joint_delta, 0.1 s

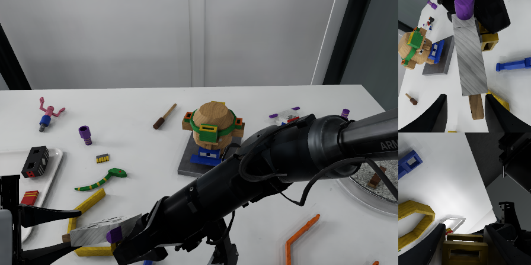R joints 41 104 -53 82 50 107, 178 73 113, -21 80 -56, -70 27 66, 33. L joints 20 67 -8 94 -60 14, 201 161 125, 52 -72 -46, -70 -5 -71, 35. Camera -2 -21 470, 76 1 -65, 0 -100 -1

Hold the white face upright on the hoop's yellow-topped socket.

R503501503504504501467
